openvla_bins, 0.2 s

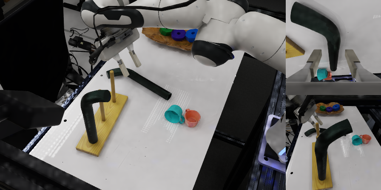R -47 -112 1179, 42 82 40, 63 -57 52, 57. Camera 870, 0 -66 -75

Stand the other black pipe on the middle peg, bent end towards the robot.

131 138 136 128 128 128 187
